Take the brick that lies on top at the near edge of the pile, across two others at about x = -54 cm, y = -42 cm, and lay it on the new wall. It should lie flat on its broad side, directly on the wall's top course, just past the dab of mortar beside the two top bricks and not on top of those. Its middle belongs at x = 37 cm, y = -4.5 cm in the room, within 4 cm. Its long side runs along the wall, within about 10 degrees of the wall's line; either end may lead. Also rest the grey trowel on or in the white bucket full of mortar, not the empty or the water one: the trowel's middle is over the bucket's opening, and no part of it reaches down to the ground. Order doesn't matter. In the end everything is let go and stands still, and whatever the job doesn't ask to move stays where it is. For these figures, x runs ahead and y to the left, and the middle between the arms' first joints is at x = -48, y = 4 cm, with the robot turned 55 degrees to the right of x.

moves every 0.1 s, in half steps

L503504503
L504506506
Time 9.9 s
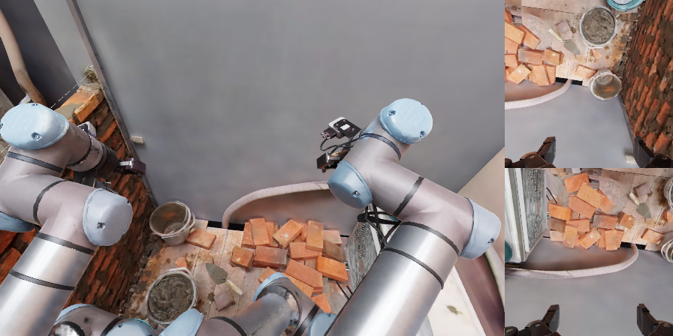C546 R562624370499588548400501497087 L413626363500588547400502497088

L512518520498498499500
L519530533496498499500
L533552553493494497500
L544570570491492496500
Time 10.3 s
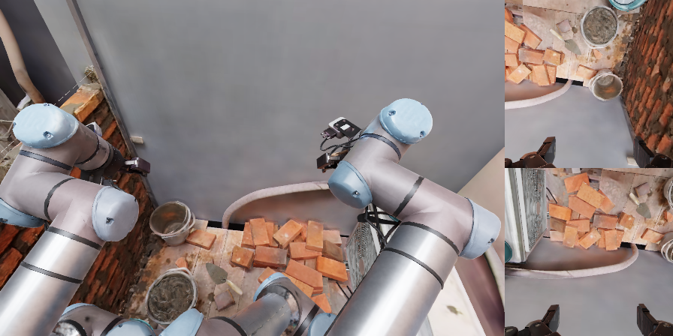C546 R562624370499588548400501497087 L415630366500589546400502496088

L559594591487490495500
L570614606485490494500
L583634618485488494500
L592648623483486494500
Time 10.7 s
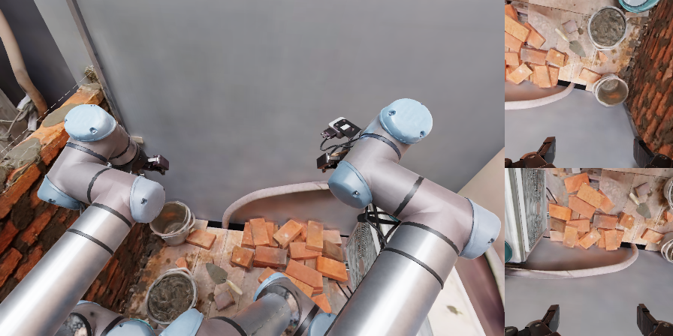C546 R562624370499588548400501497087 L423642378500591541400504491088

L599660622483486494500
L602668619483486494500
L603676610485486494500
L605682605485484494500
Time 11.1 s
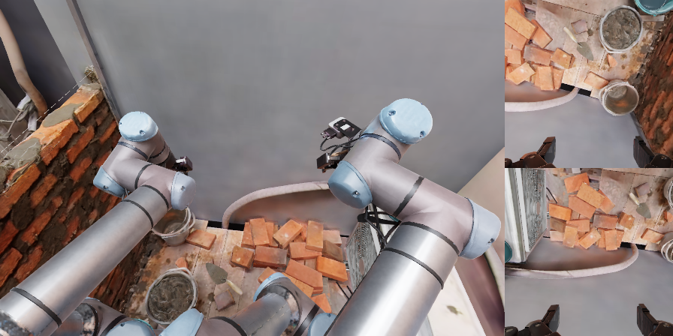C546 R562624370499588548400501497087 L434662393500594535401506485088

L605688594488484493500
L605692588488484493500
L605698577490484494500
L604700568490484494500
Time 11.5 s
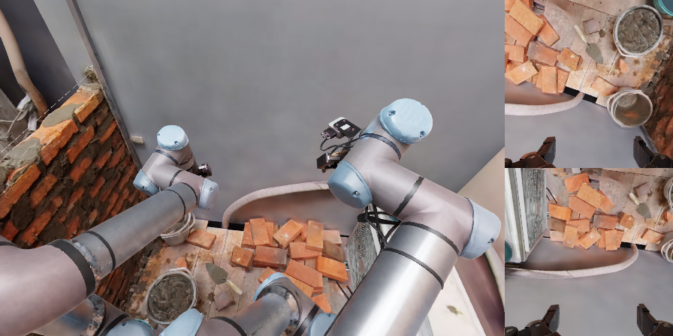C546 R562624370499588548400501497087 L447684404501595530403508478088

L602704558490484494500
L601708550492484493500
L599712538492484493500
L595714530492484493500
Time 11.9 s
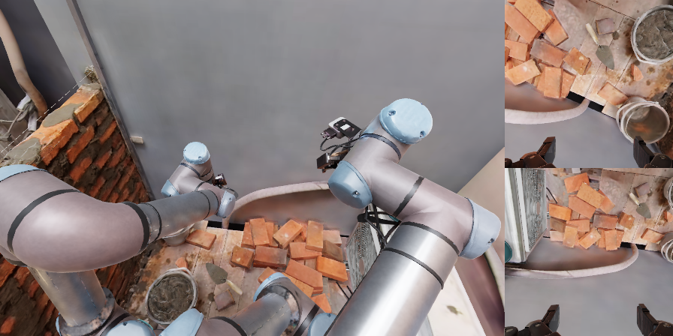C546 R562624370499588548400501497087 L459709411501596527405509471088

L592716518493484491500
L588718510493484491500
L584720500495484490500
L581722495495484490500
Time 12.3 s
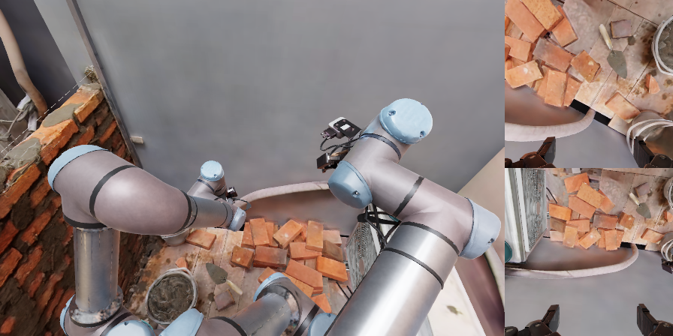C546 R562624370499588548400501497087 L469734413503597524407512464088

L580724488498484489500
L577724483499484487500
L579722479500482483500
L578722476502482479500
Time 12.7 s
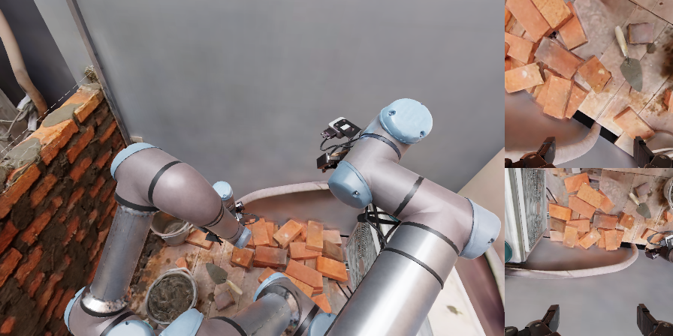C546 R562624370499588548400501497087 L479761411507597524411517458088

L579720473504482474500
L581720469507482471500
L583718463508482467500
L586716456510484463500
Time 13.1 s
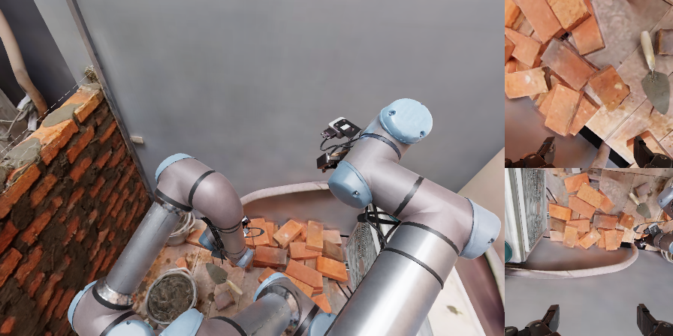C546 R562624370499588548400501497087 L488787408516595527417528452088

L586710443513486460500
L588704433515488456500
L591692415517490455500
L594680401518494453500
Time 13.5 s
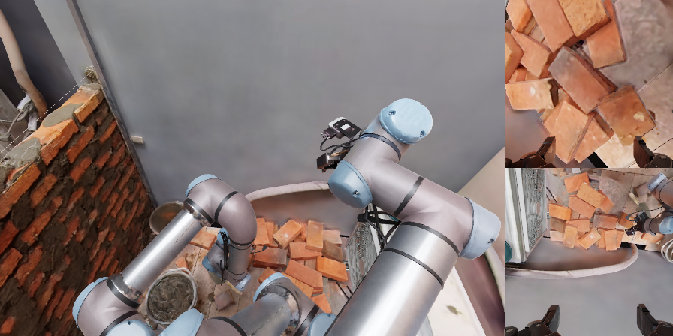C546 R562624370499588548400501497087 L499812401530589534426544449088

L599662382521498452500
L605646367521504452500
L613622351522508453500
L618604340522512453500
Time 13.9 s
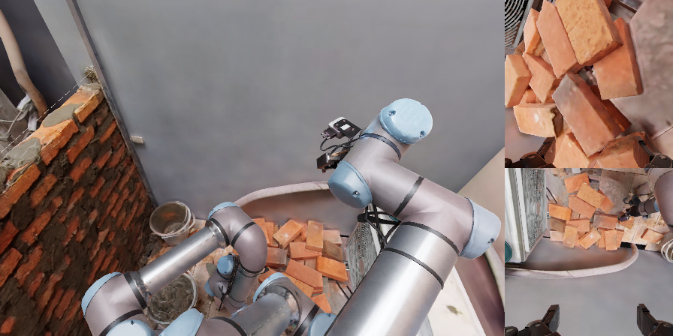C546 R562624370499588548400501497087 L513830387547578541436562455088

L618580333524516454500
L617564329524520454500
L607546338521520457500
L598534347520520460500
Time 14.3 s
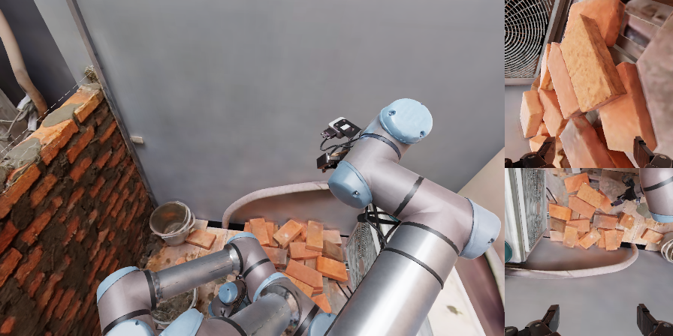C546 R562624370499588548400501497087 L527839367563563544446577466088

L578522369515518467500
L562516389513514473500
L544510418508510479500
L529506442506508485500
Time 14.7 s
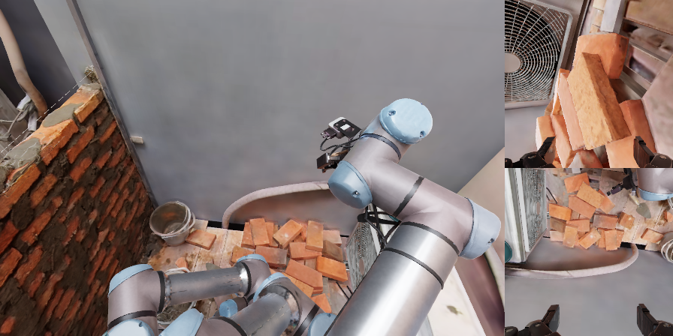C546 R562624370499588548400501497087 L535841353573553543454585474088

L518504464504504491500
L510502480502502494500
L504502489
L502500494
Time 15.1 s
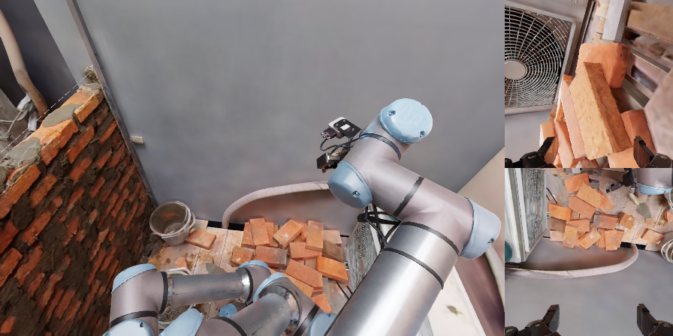C546 R562624370499588548400501497087 L537841350575550543457587475088

hold
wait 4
L506504502
L510508502500498500500
L531522503501490496500
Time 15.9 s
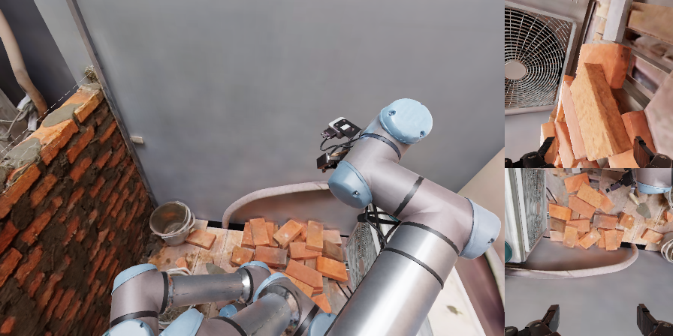C546 R562624370499588548400501497087 L538842350575550543457587475088

L549534506504484495500
L572548508505476493500
L588556510507470492500
L598562512508468490500
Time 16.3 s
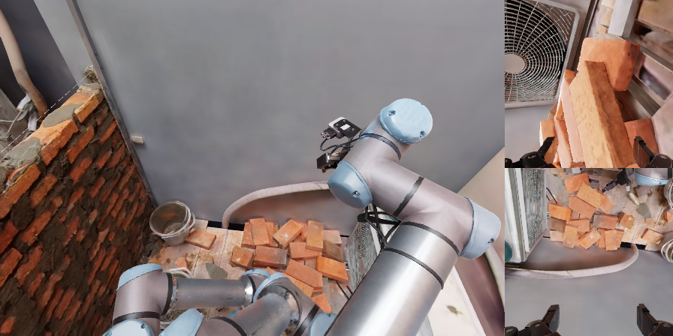C546 R562624370499588548400501497087 L545847351573547551462588473088

L603566512508466490500
L597564516508470490500
L589560519505474491500
L574554524505482493500
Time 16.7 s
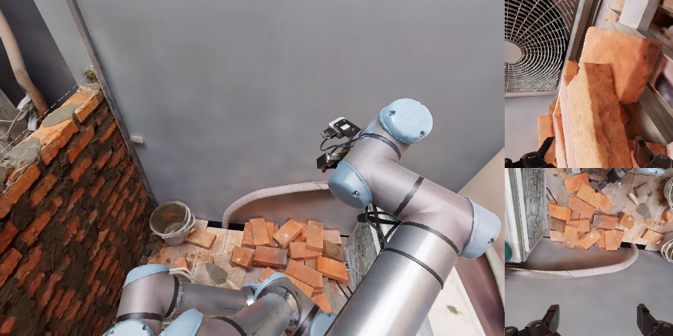C546 R562624370499588548400501497087 L557854353567542561469591472088

L563548531501490496500
L552540533501494498500
L543532534
L536528535
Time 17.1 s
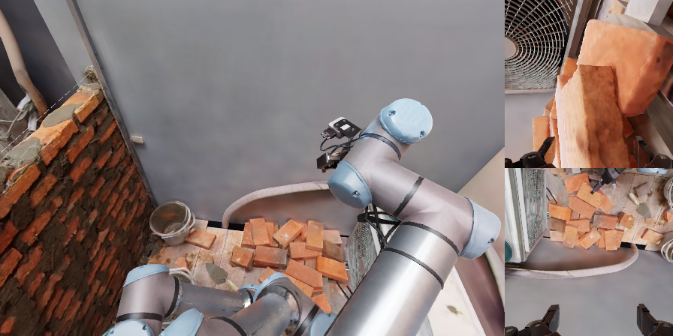C546 R562624370499588548400501497087 L564860356566541563471591471088

L533524532
L526514527502500501500
L521506523503500499500
L513492516506500496500
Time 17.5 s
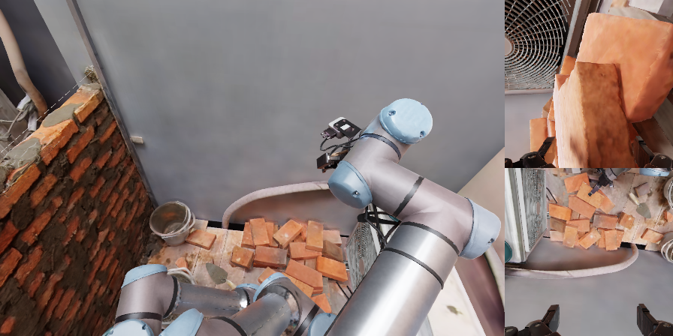C546 R562624370499588548400501497087 L567861360566540564471592472088

L507480509507500492500
L501470503510500491481
L497464501511500489481
L496468499510500491481
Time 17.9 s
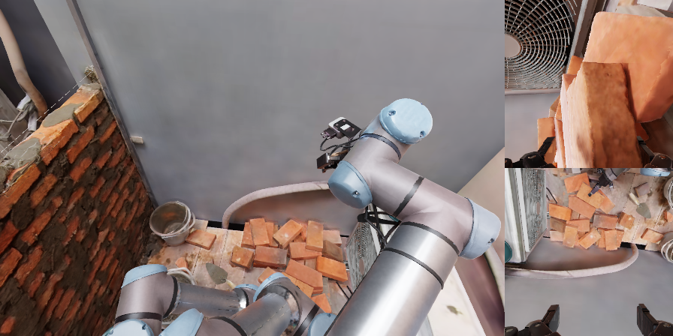C546 R562624370499588548400501497087 L567859360567536565474593475083

L499472497507500492490
L498478499505500493460
L496488494504500495460
L494488493504500495460
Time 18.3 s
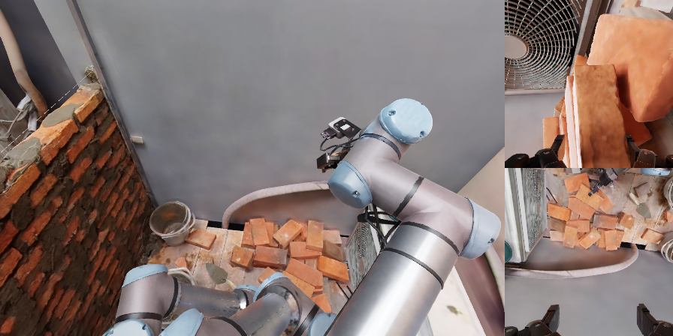C546 R562624370499588548400501497087 L567857359568533566476594477064

L494490493503500497460
L494482498503500497460
L493476497503500497460
L485454499504500495460
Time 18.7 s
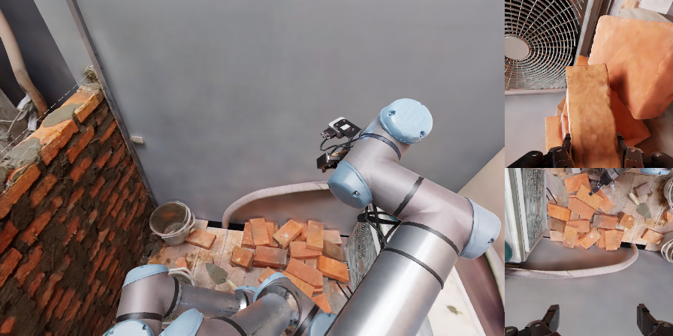C546 R562624370499588548400501497087 L565856359568532566477595478049

L483432500505500493460
L480416503505500491490
L480408503508500490490
L483420504507500492490
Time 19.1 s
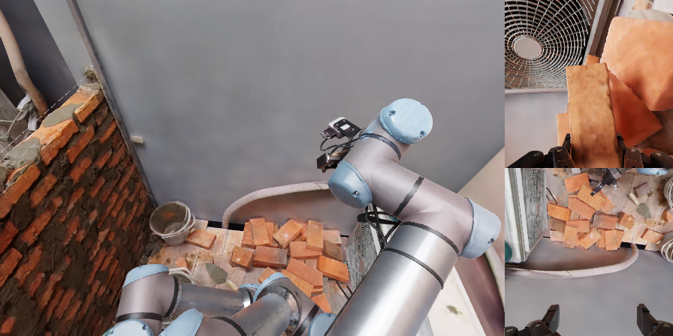C546 R562624370499588548400501497087 L563849359569529566479596480049

L488434504505500493490
L494454504
L499470504
L500480504
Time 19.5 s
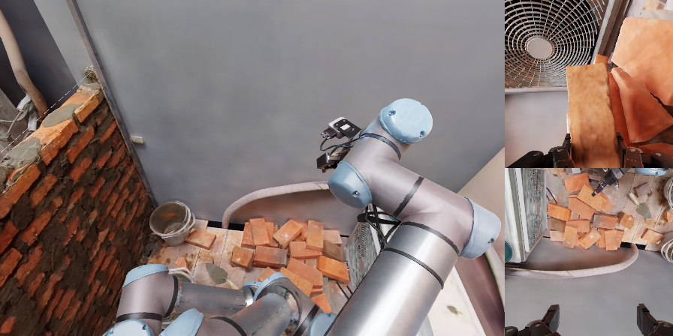C546 R562624370499588548400501497087 L561843359569527567481596481049

L503488503
L504492501
L504496501
hold
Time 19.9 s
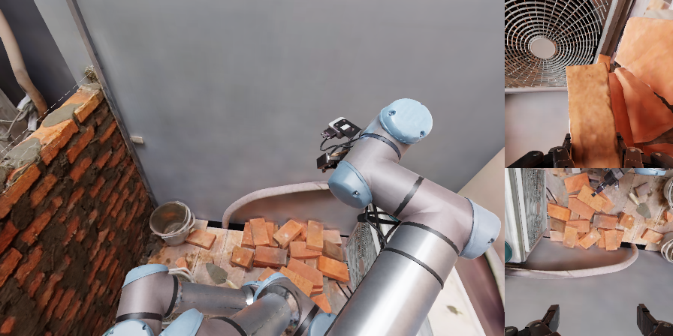C546 R562624370499588548400501497087 L561841359570526567481597481049

hold
hold
hold
hold
L498504499
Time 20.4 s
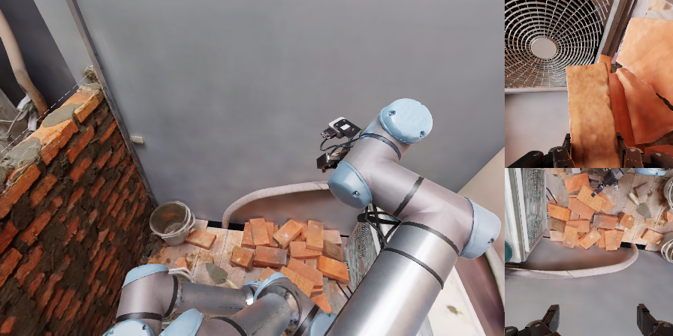C546 R562624370499588548400501497087 L562841359570526567482597481049

L496504499
L496504499
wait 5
L497496503
L493494506
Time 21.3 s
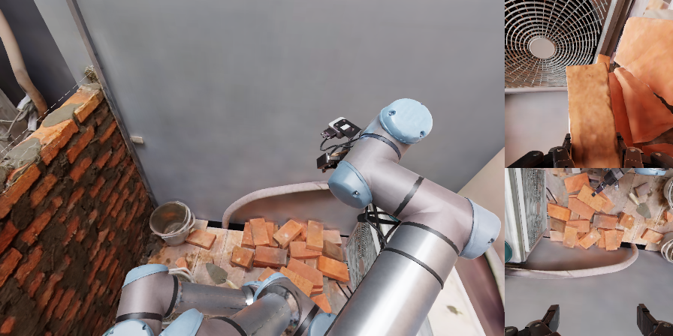C546 R562624370499588548400501497087 L561842359569526567481596481049

L482484514503498499490
L470474523
L450458536503496497490
L432446549504496495490
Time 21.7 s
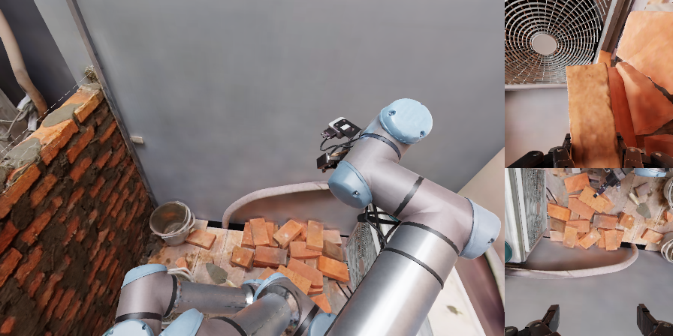C546 R562624370499588548400501497087 L557840361569526568482597482049

L411430564506494496490
L395418577507492494490
L381406591507488494490
L373398601507486492490
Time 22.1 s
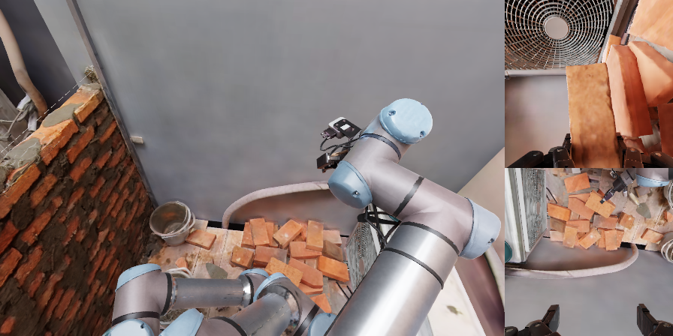C546 R562624370499588548400501497087 L545831370567523571484597484049

L366388614507482492490
L363382623509480493490
L361376633508476495490
L358372640508474495490
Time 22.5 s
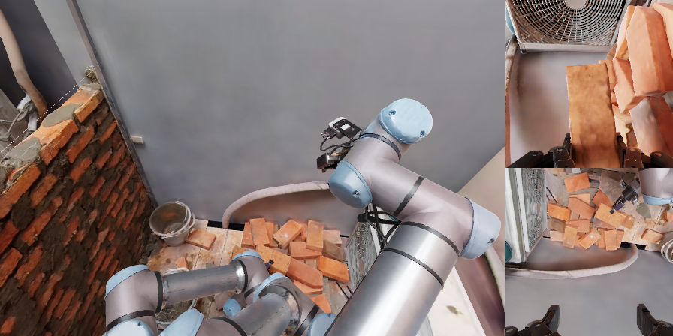C546 R562624370499588548400501497087 L529818384562519577488598486049

L357368644508472495490
L357364644508470495490
L354360639508468495490
L355354633508468495490
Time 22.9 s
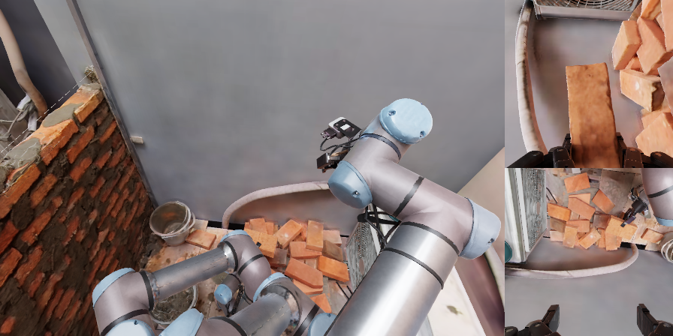C546 R562624370499588548400501497087 L512802401552515584491599487049

L353346619508466495490
L351338608508464495490
L351330593508462497490
L350324584508460497490
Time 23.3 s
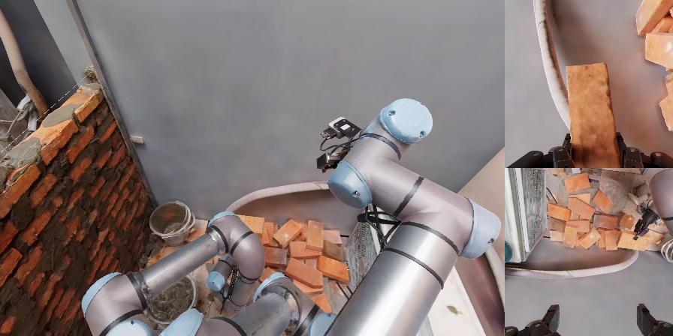C546 R562624370499588548400501497087 L495784414539512591495599489049

L347318574508458497490
L347314568507458498490
L347312563507458498490
L348310561505458498490
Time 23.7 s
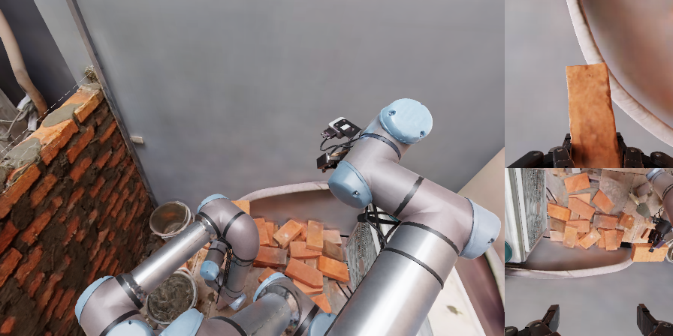C546 R562624370499588548400501497087 L477762423523509597497600491049

L348310560505458498490
L348310555505458498490
L350310545505456498490
L351310537507456498490
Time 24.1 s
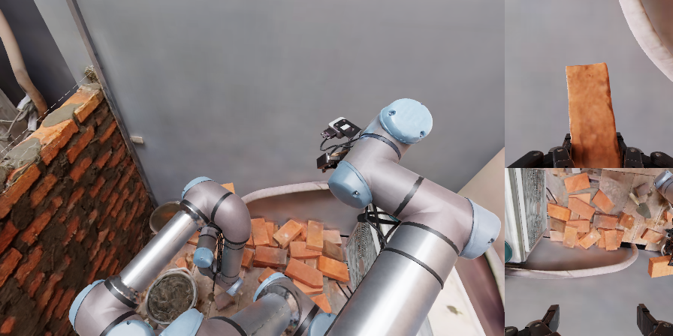C546 R562624370499588548400501497087 L459740430506507600499600493049

L351308520506454500490
L354306506506454500490
L355302487506454500490
L357302475504452501490
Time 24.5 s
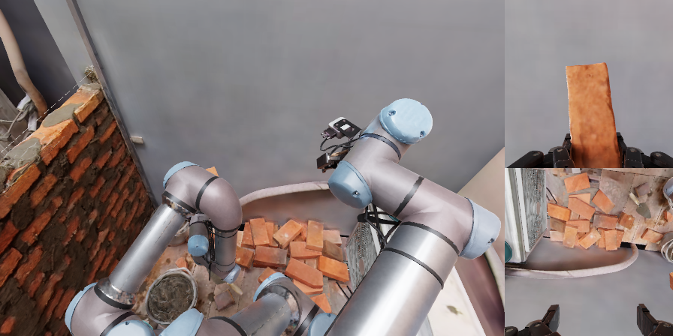C546 R562624370499588548400501497087 L442717431487505599500600495049

L357300464504452501490
L359300459504452501490
L359300454504452501490
L360300452506452502490
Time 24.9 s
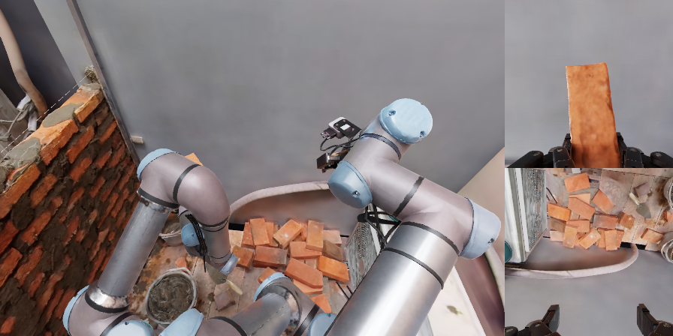C546 R562624370499588548400501497087 L425693427467503594500600497049

L361300449506452502490
L362302447504452501490
L363302443504452501490
L363304439504452501490
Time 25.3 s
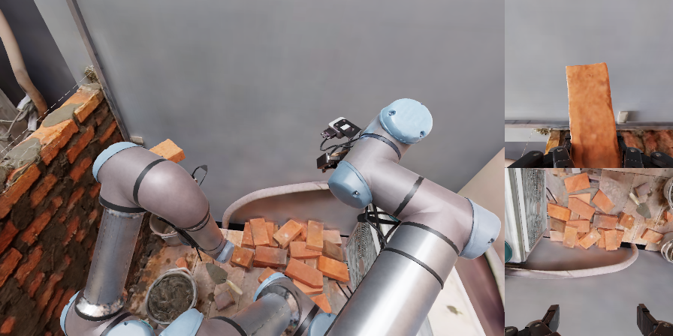C546 R562624370499588548400501497087 L409670421449501586500600499049

L364308435502452501490
L366310429502452501490
L367320427500454500490
L368326426500456500490
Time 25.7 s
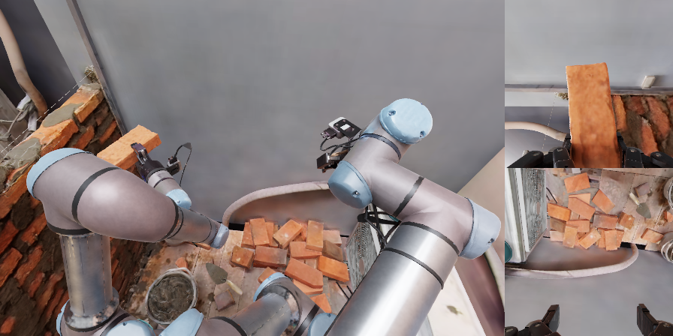C546 R562624370499588548400501497087 L393647413433500574500600500049

L367344427500458500490
L367358427500460500490
L371384435502466501490
L377402440502470501490
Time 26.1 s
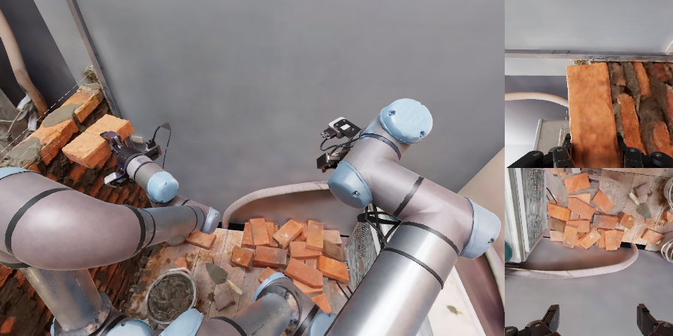C546 R562624370499588548400501497087 L377631405422500562500600500049

L395426451500476500490
L410444461500480500490
L434462472500486500490
L451474481500490500490
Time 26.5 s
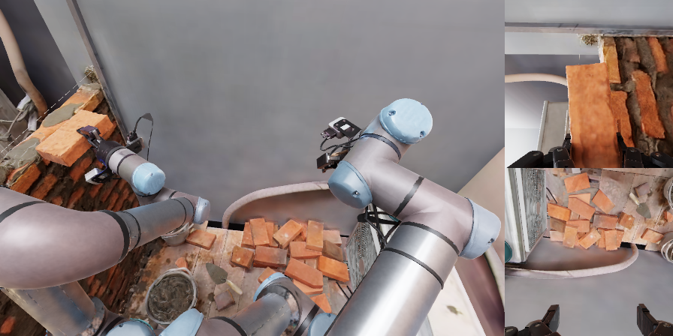C546 R562624370499588548400501497087 L366623400417500555500600500049

L470482488500494500490
L483488494
L491492496
L494494500
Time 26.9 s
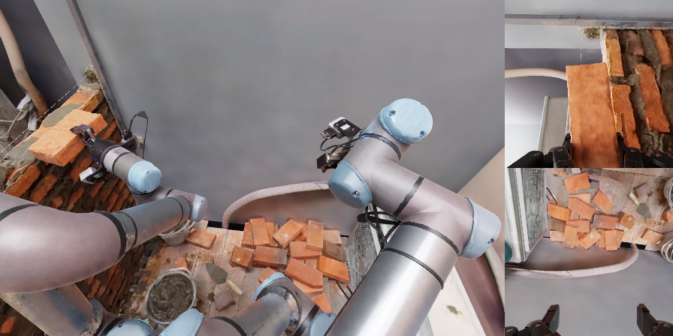C546 R562624370499588548400501497087 L364622399415500553500600499049

L496496500
hold
hold
hold
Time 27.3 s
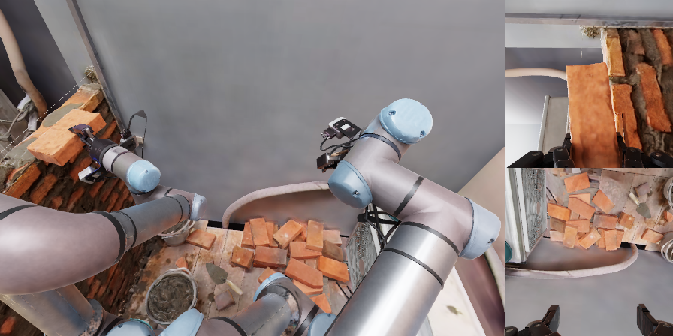C546 R562624370499588548400501497087 L363622399415500553500600500049

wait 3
R497506501 L497502501
R495510502499504502500 L491502501500498500490
R486532508499510504500 L472506506498494499490
R477550510499518504500 L453510510496490500490
R463586518497530507500 L435514518493486502490
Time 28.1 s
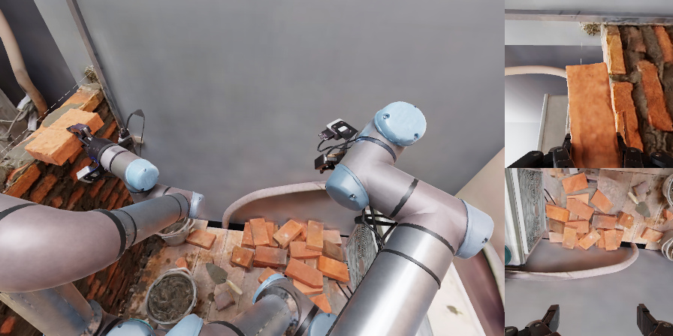C546 R560627371500588548400499501087 L360622399414500552500600499049

R450614524495540509500 L421516521491484501490
R435646531493550512500 L415514521490482503490
R422672536492558514500 L415512521490482503490
R412690539494564517500 L417510520490480503490
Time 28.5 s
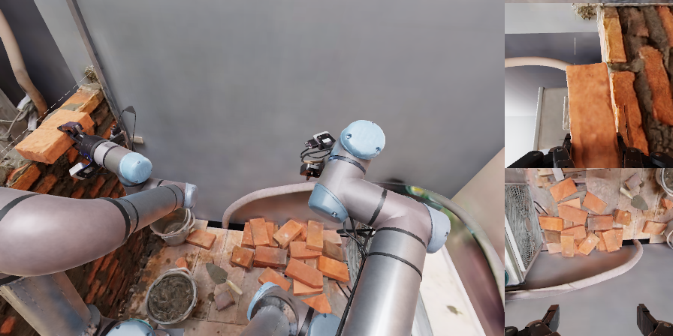C546 R554643375505589545402495520087 L351623402411501546499600496049

R407700541493568519500 L420508518489480502490
R402706542493572519500 L423506517489482502490
R402710542493572519500 L424506518489482500490
R401712541491574518500 L432508515491484501490
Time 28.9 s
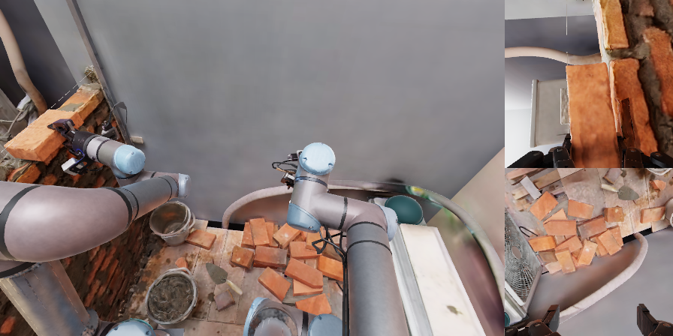C546 R543667380510591540413489548087 L342624404408502539499600491049

R401712539491572518500 L439508515493484502490
R401712539491572518500 L455512511496488500490
R400712537491572518500 L467514507496492500490
R402714533492572516500 L480516503497494501490
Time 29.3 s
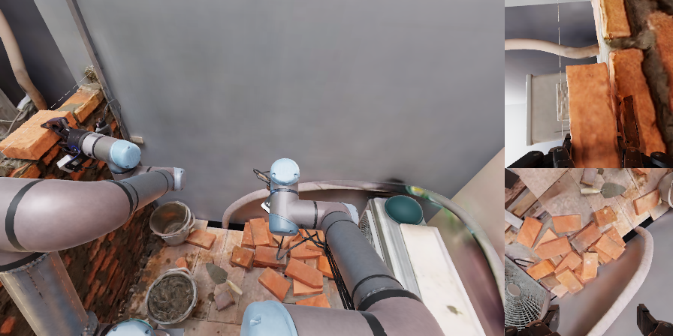C546 R531692385514594533432485572087 L336625405406503534499599489049

R401714528492572516500 L489518502
R400716519492572516500 L494516500
R399716511492570516500 L498512499
R399714502494568517500 L498508499
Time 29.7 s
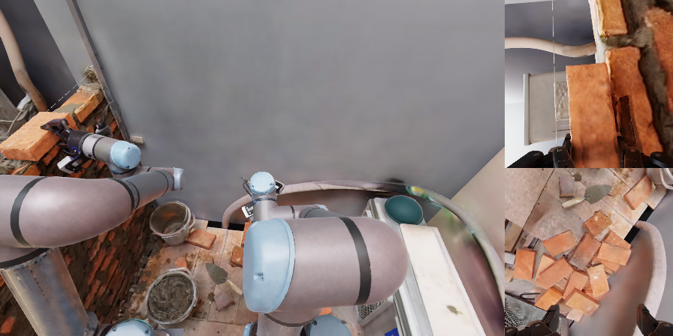C546 R519718388516596524457484589087 L335626405406503533499599489049

R400714493494568517500 L500506500
R401714485494566517500 L500504500
R400714481492566516500
R400716476492566516500
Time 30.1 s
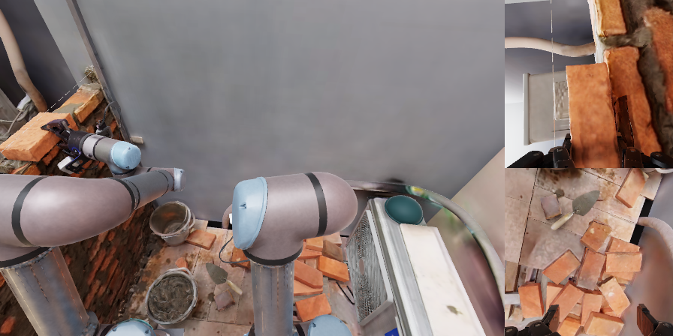C546 R508743387515597517485485598087 L335627405406503533499599488049

R399716474491566518500
R399716474492566516500
R399716474492566516500
R399716474492566516500
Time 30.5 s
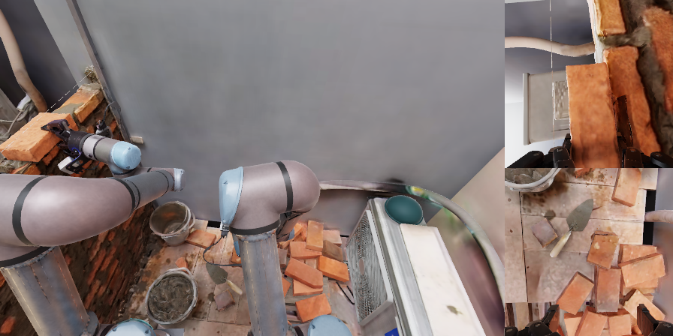C546 R495769384512599510513488598087 L335627405405503532499599488049

R399716474494566517500
R399716474494566517500
R399716474494566517500
R402714475492560516500
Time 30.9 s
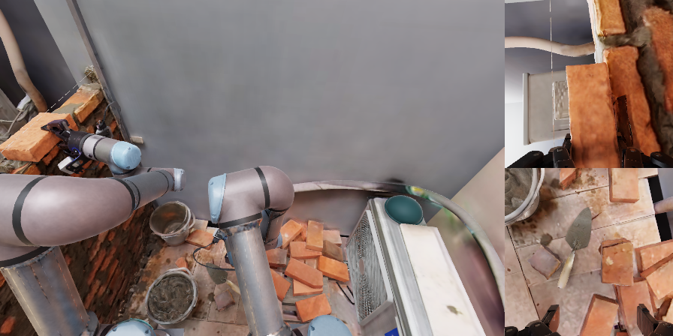C546 R483795382507600505540493591087 L335627405405503532499599488049

R407712475492556514500
R417710477493548512500
R425708478496540511500
R437704480497530507500
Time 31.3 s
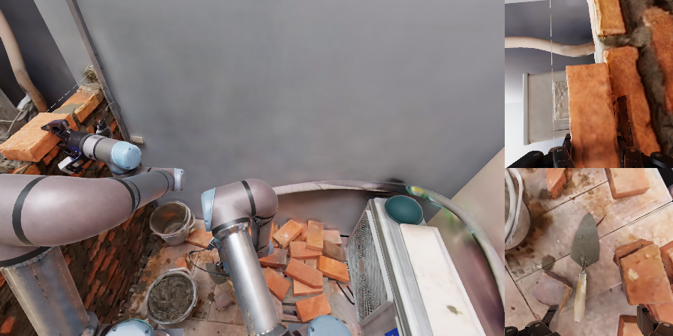C546 R473820379502600501558498581087 L335627405405503532499599488049

R447700482498520506500
R457686483499512504500
R463672484499508502500
R471646487
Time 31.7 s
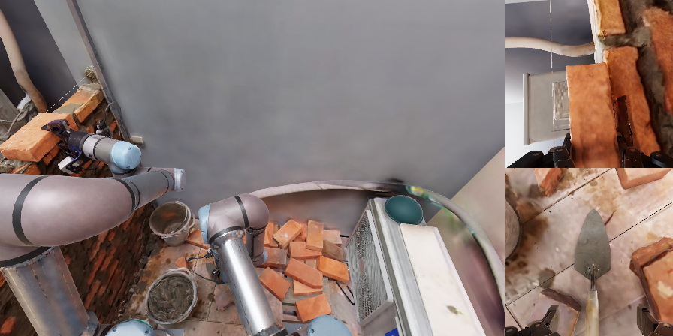C546 R467842377500600500564499577087 L335627405405503533499599488049

R476622489
R484590492
R490564494
R493540495
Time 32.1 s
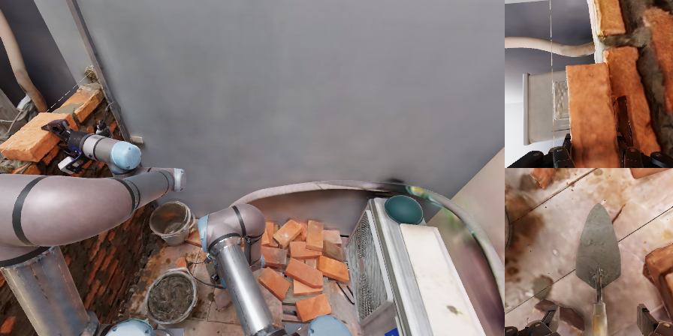C546 R465854377500600500565499576087 L335627405405503533499599488049

R497522497
R499512497
R499506497
R499504497
